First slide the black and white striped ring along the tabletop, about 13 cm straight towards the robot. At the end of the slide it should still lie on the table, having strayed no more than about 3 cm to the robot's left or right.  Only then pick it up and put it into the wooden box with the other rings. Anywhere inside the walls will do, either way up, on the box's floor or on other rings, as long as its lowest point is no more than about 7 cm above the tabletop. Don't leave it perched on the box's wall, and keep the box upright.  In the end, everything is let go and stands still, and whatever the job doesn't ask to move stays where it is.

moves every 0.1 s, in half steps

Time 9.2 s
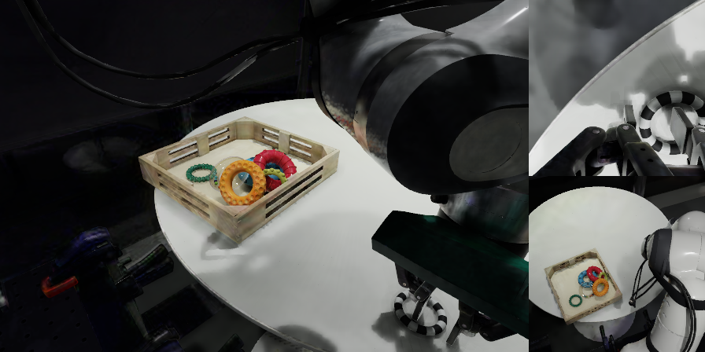C532 R552590304500600500432500573036e471441290

R503502503
R501502503
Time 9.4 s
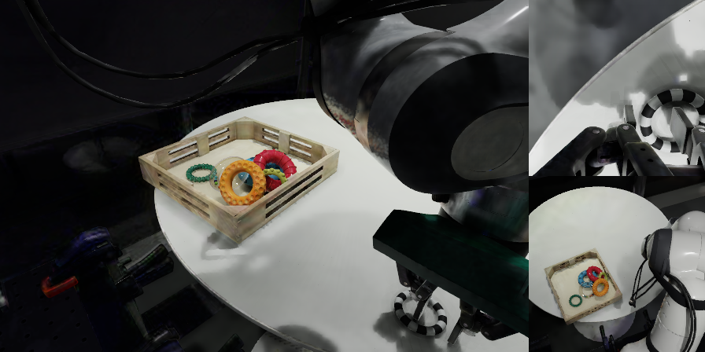C532 R553590304501600500432501573036e471441290

hold
hold
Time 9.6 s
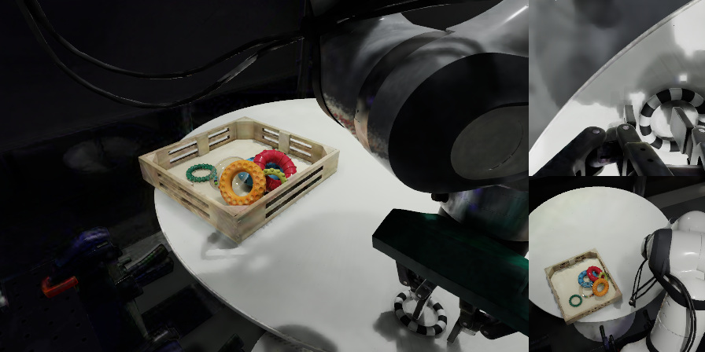C532 R553590305501600500432501573036e471441290

hold
hold
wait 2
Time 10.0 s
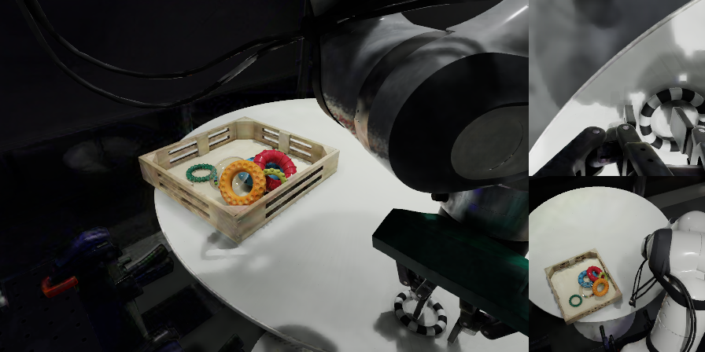C532 R553590304501600500432501574036e471441290

R500502500499500502464
R502502501499500502464
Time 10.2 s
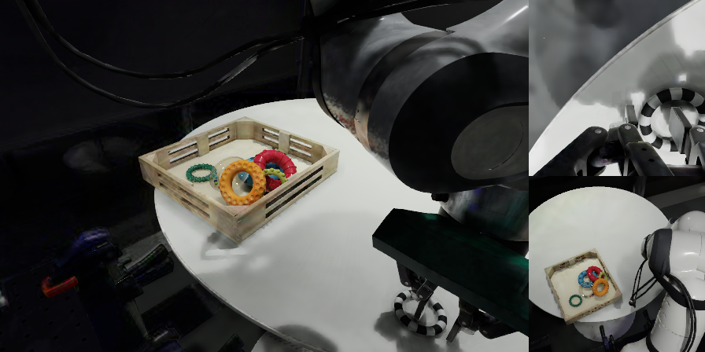C532 R553590304501600500432501574029e471441290

R502502501499500502467
R500502500499500502476
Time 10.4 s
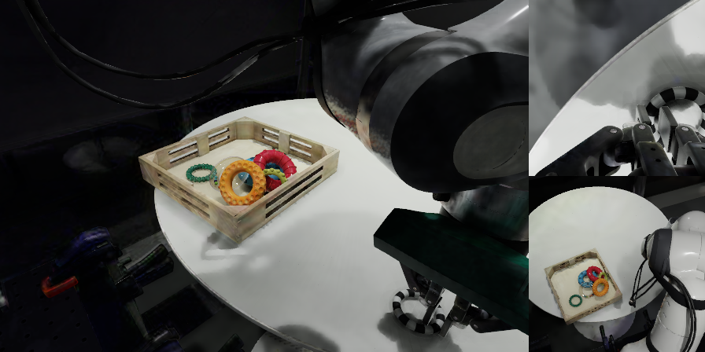C532 R553590304501600500432501574013e471441290

R500502500499500502485
R498502499499500502489
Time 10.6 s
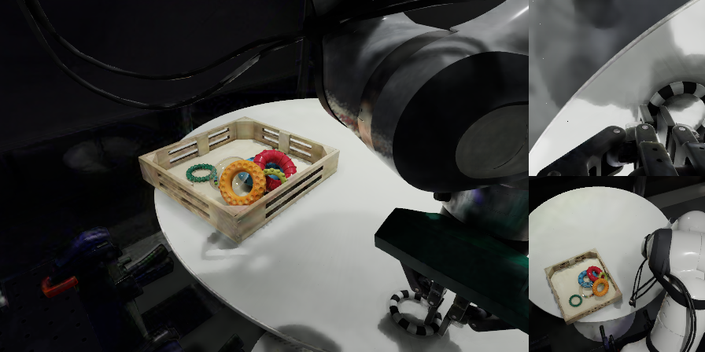C532 R553590304500600500432500574011e471441290

R498502499500500500489
R498502499500500500489
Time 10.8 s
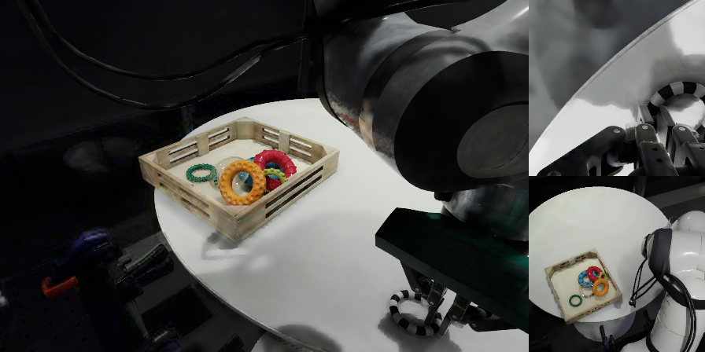C532 R553590304500600500432500574011e471441290

hold
R498490499
R498478499
R498442499
R497408501
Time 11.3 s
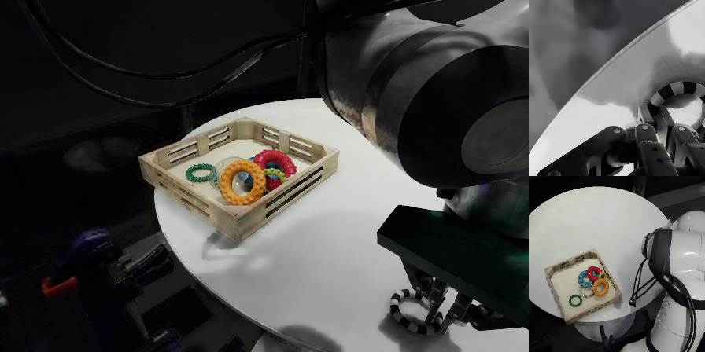C532 R553588304500600499432500574011e470441290

R496384505
R490374509
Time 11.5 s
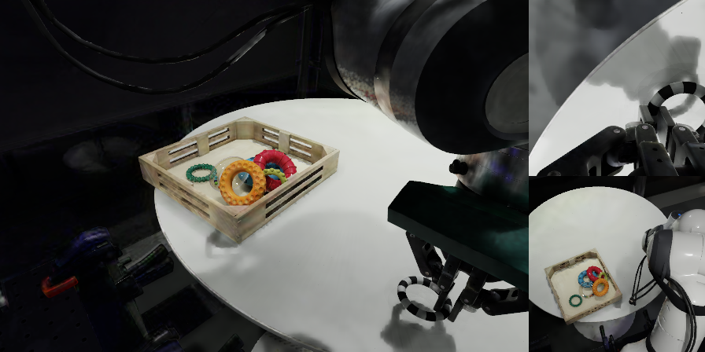C532 R554581305499600499432500574011e467438290

R481384516
R472398524
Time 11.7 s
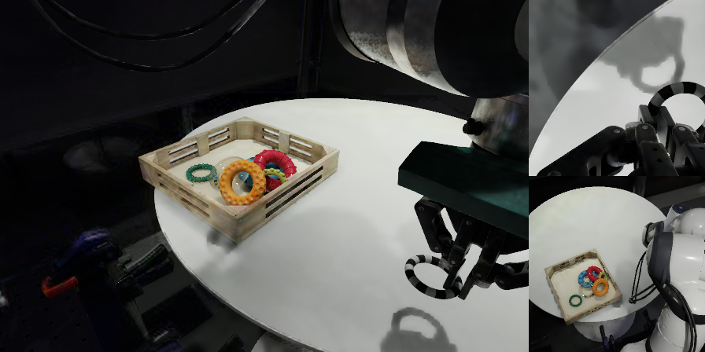C532 R555572306500600499432500574011e462434289

R461416535
R453430545
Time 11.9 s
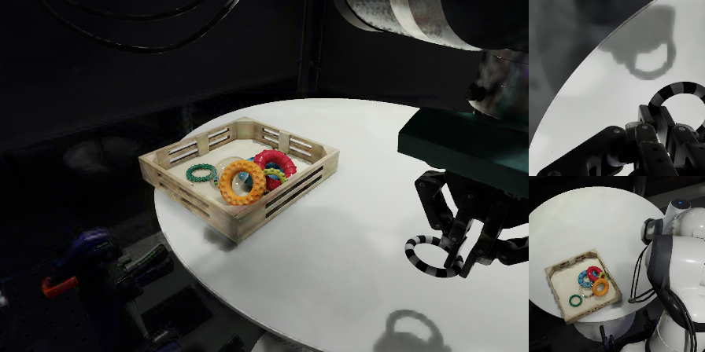C532 R553567308500600500432500574011e459432289

R447444557
R441452566
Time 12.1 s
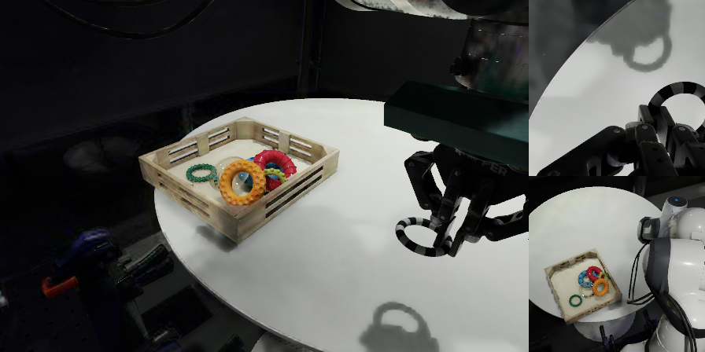C532 R551563313499600500432500574011e456430290

R435464578
R429472587
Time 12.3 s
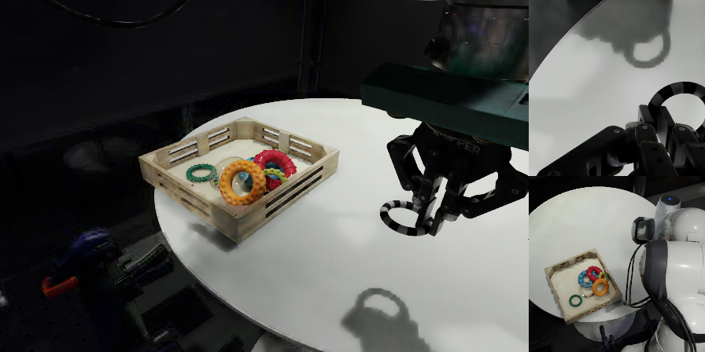C532 R547562319499600500432500574011e453429291

R416480610
R407484630
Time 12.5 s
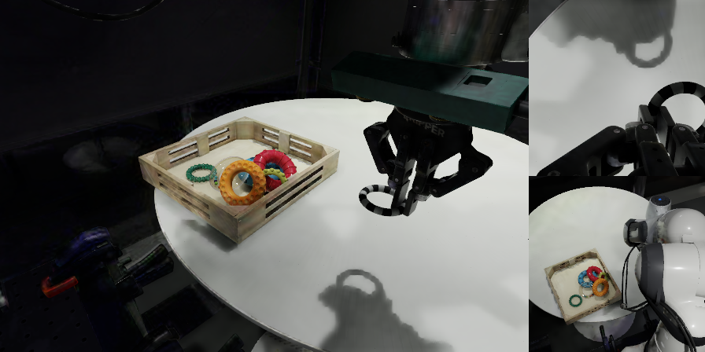C532 R542561328499600500432500574011e451428293

R398486648
R392486656
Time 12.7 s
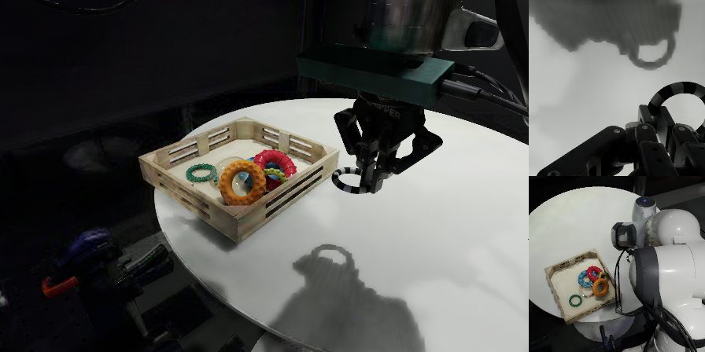C532 R535561340498600499432499574011e449427296

R394484657
R398486654
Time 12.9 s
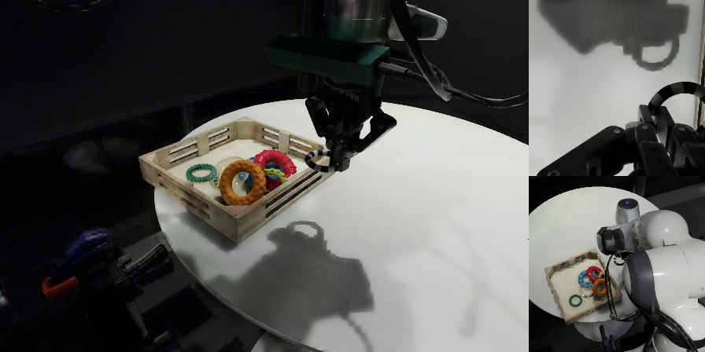C532 R527561354499600499432500573011e447427299

R400486653
R403488652
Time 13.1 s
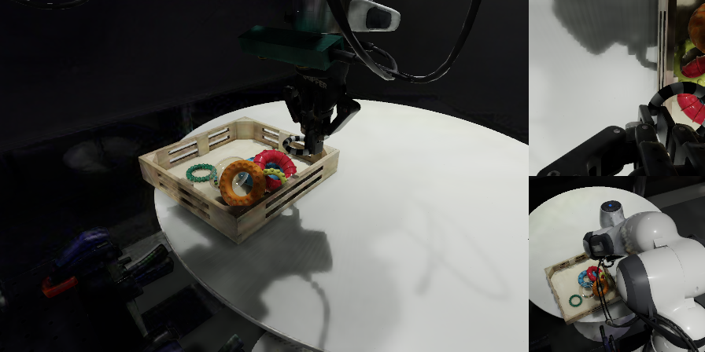C532 R519560366499600499432500573011e445427301

R406490655
R411492659
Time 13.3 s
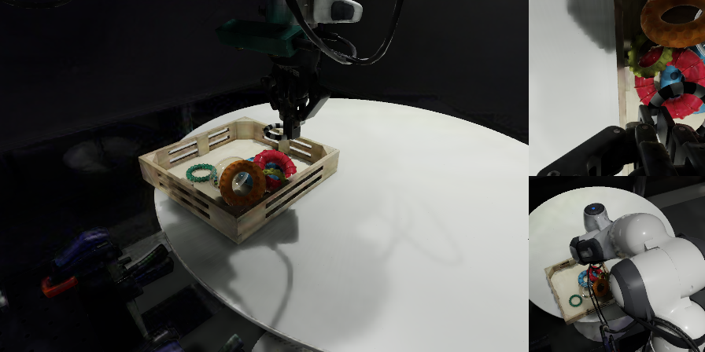C532 R511559378500600500432500573011e444427305

R418498655
R424500651
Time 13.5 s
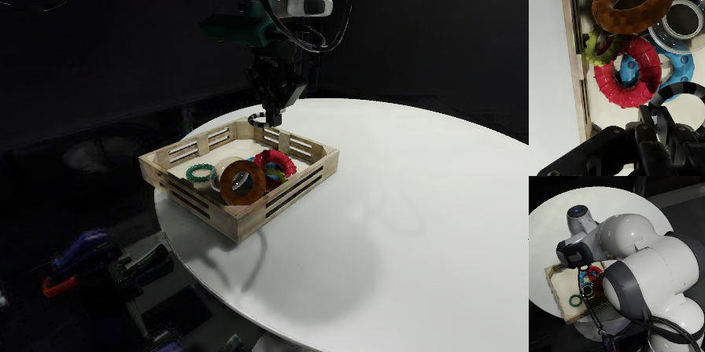C532 R504559390501600500432501573011e444429308

R438508631
R449512613
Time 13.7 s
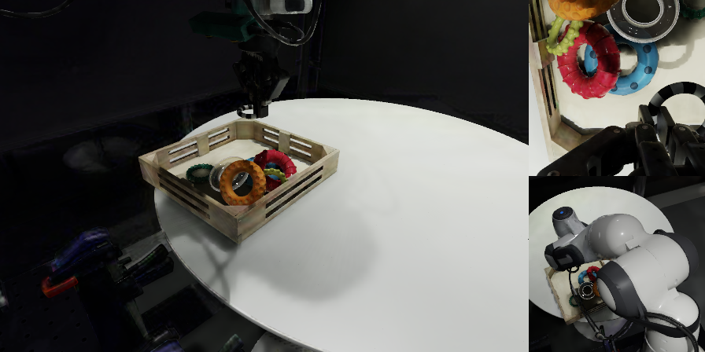C532 R499559399501600500432500573011e445430312

R463526589
R470536574
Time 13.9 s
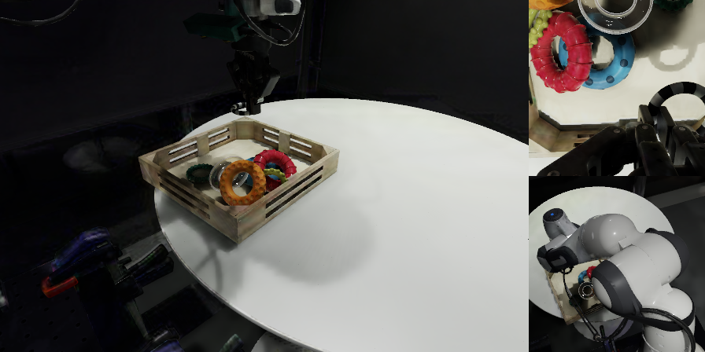C532 R495561406501600500432500574011e447433316

R480552554
R485562541
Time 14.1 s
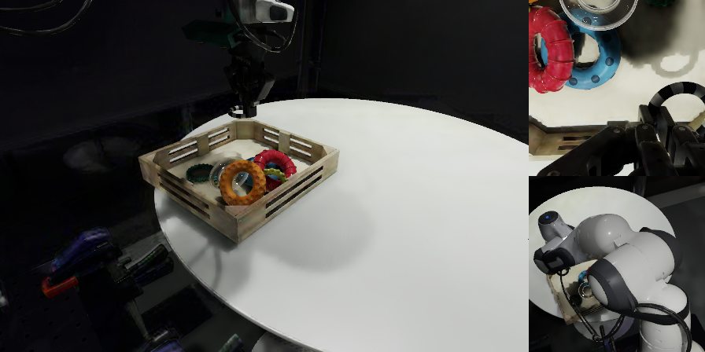C532 R493565409500600499432501574011e448435319

R492560527
R499554521
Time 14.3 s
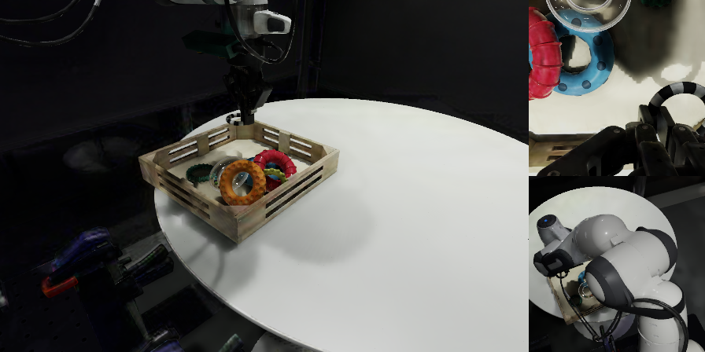C532 R492569410499600498432501574011e450437322

R504534517
R506518513
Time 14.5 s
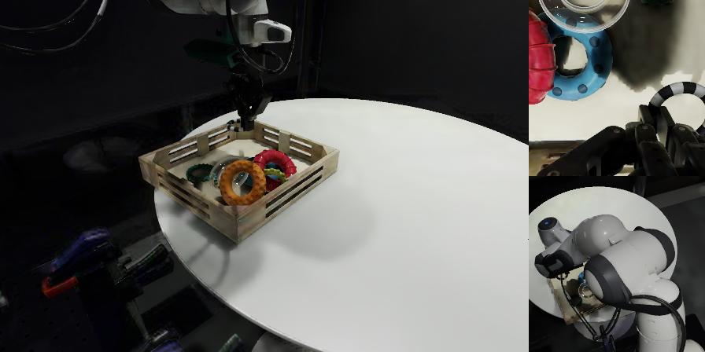C532 R492572411499600498433501574011e452439323

R506504513
R504498512
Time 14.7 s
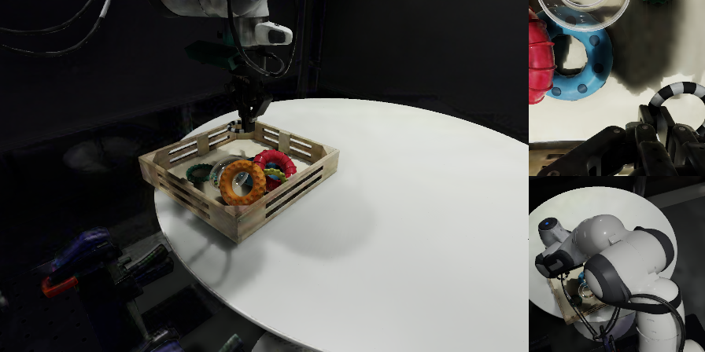C532 R493573411499600498433500574011e452439323

R502496511
R501498509
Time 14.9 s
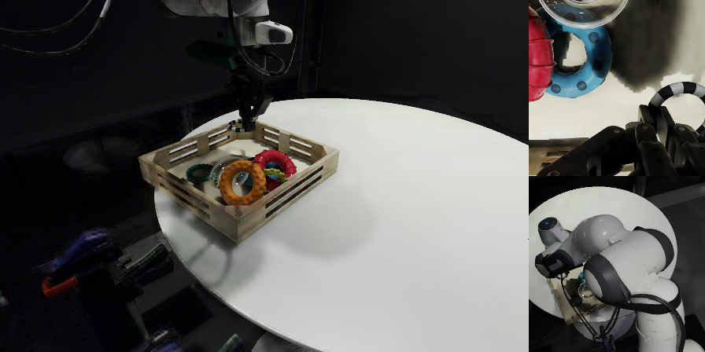C532 R493573412499600499432500574011e452439323

R500498506
hold
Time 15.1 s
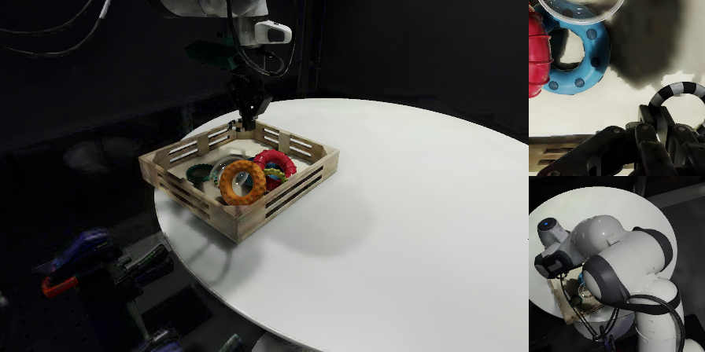C532 R493573412500600499432501574011e451439324

hold
hold
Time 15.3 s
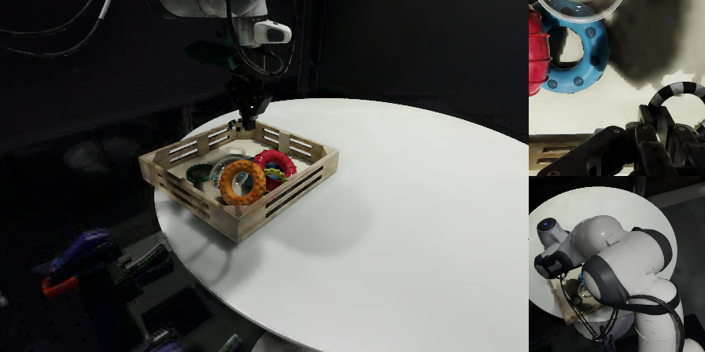C532 R493573413500600499432501573011e451439324

hold
R499498497
R497498497
R497498497
R497498497
R497498497
R497498497
R497498497
R497498497
hold
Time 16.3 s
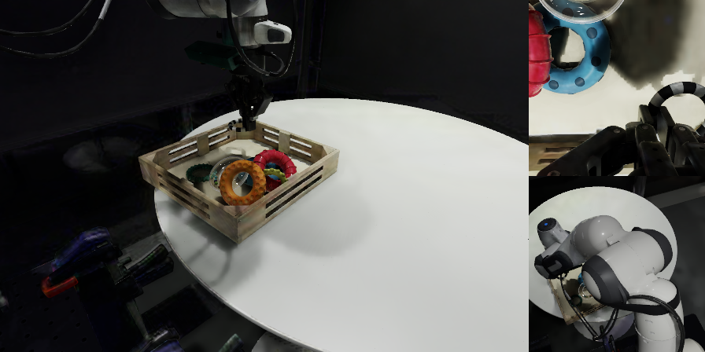C532 R493573412500600499432501574011e451439324

hold
hold
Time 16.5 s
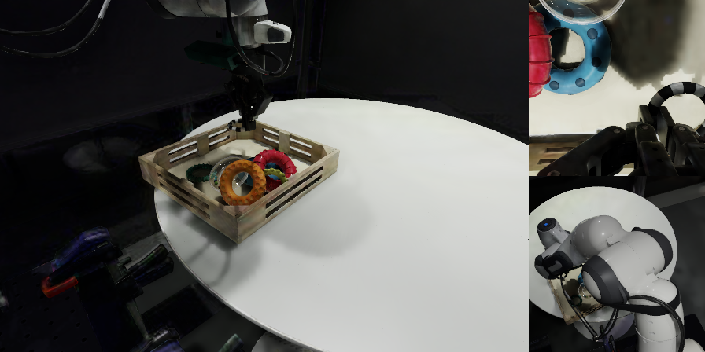C532 R493573412501600499432501574011e451439324

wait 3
R499510502
R499518502
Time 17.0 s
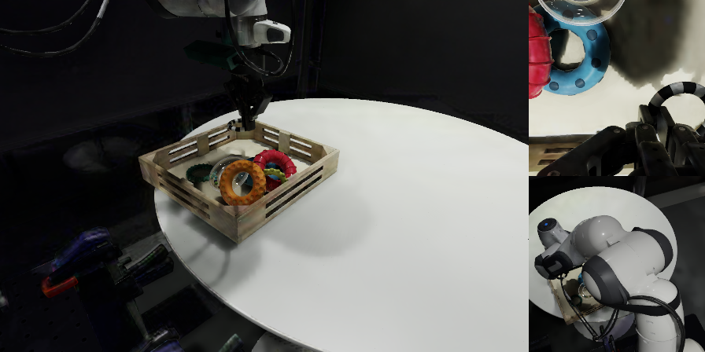C532 R493573412500600500432501574011e451439324

R499540502
R501562503
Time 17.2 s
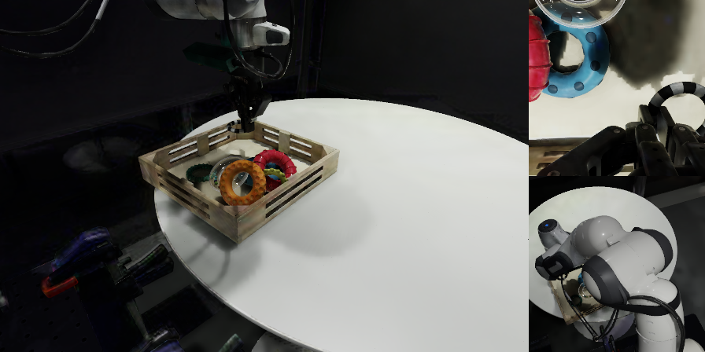C532 R492574412500600500432500574011e451439324

R505576504
R506582507
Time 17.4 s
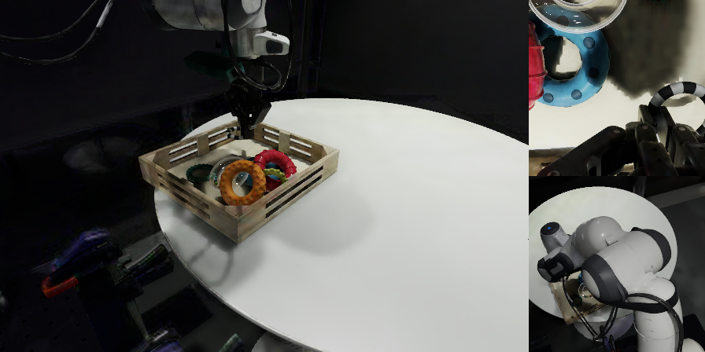C532 R492579411499600500433499574011e453441325

R507572509
R507558511
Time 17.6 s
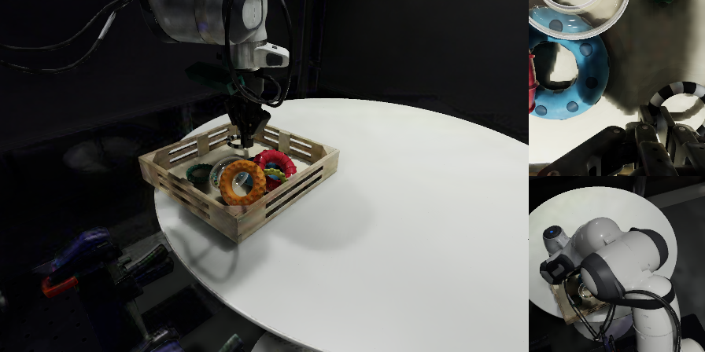C532 R492583411498600500433499574011e454443327

R510544512
R512532513
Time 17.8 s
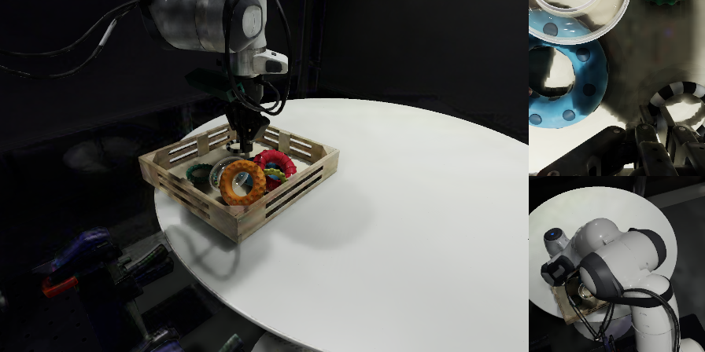C532 R491586410498600500433498574011e455444328

R514524514
R513518516
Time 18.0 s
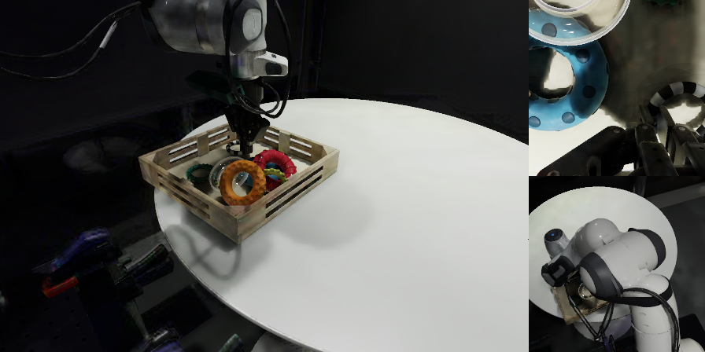C532 R491586410498600501433498574011e455445328

R513516516
R511514515
R512516513
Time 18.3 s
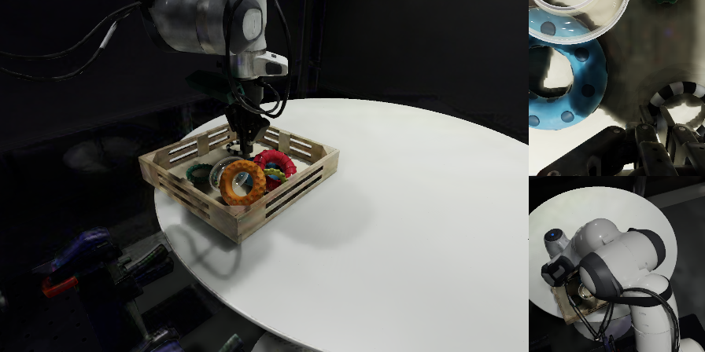C532 R491586411499600501433499574011e455445328

R512516513
R510514512
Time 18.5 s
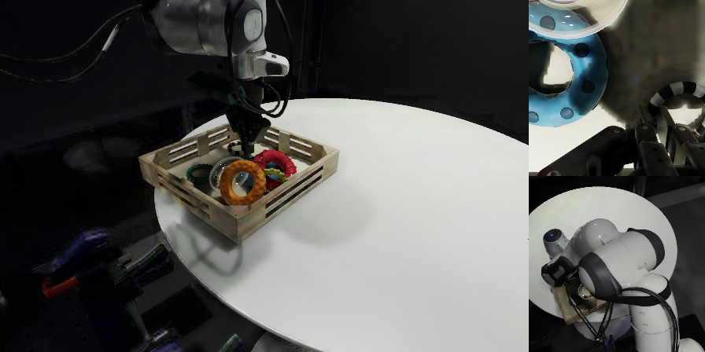C532 R492587411500600500433500574011e455446329

R507512509
R505506504
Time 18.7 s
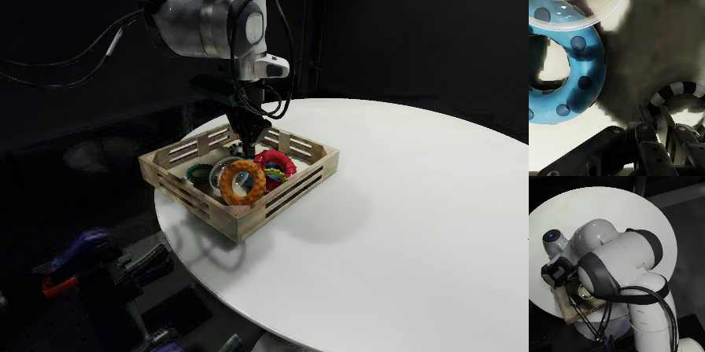C532 R493588412500600500432500574011e456447330

hold
R501496498
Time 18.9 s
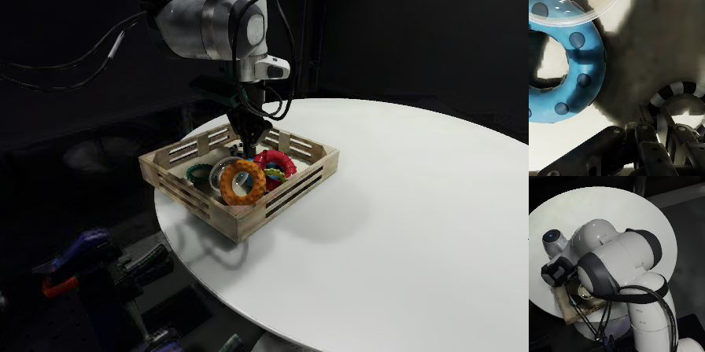C532 R493589413500600500432500574011e456447330

R500496496
R498496495
